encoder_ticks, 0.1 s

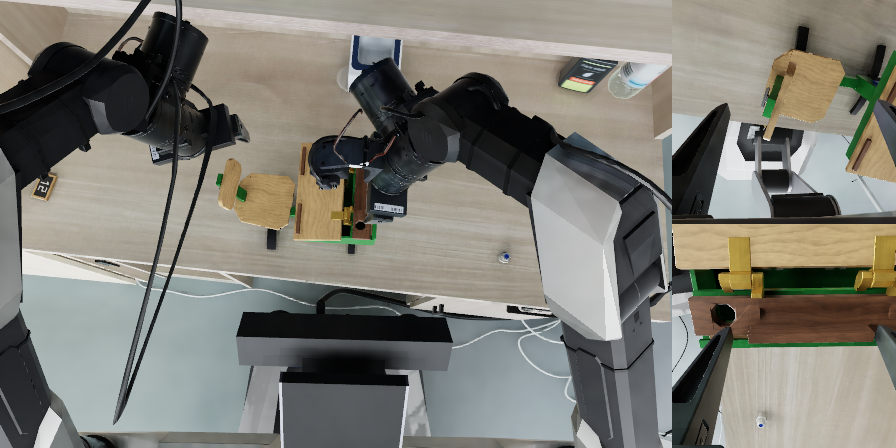R joints 40 127 -116 56 0 -50, 356 -45 192, 2 26 -97, 100 -5 1, 84. L joints -24 113 -101 49 3 -36, 403 171 225, 20 -16 -97, 21 -96 20, 85. Camera 152 -2 830, 23 0 -97, 2 -100 0
2501,3492,724,2684,2043,1475,84,1770,3336,895,2610,2077,1636,85

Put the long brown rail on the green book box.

2502,3494,718,2687,2038,1475,86,1770,3336,895,2610,2077,1636,86
